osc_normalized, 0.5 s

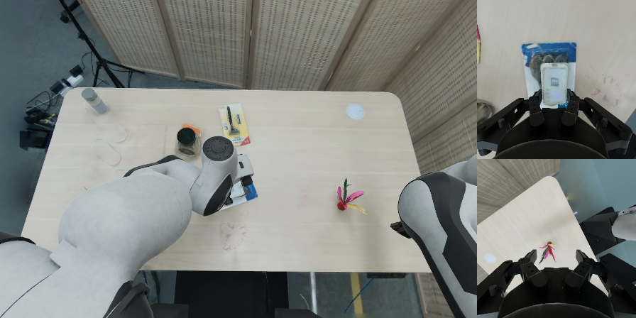R 364 -400 262, 0 0 -100, -88 48 0, 85. L 456 44 33, -3 1 -100, -93 -36 2, 53. Camera 224 -4 882, 38 0 -92, 4 -100 1

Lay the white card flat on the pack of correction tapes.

[0.000, 0.000, 0.000, 0.000, 0.000, 0.000, -0.99, -0.001, -0.004, -0.022, -0.005, 0.009, 0.004, 0.70]
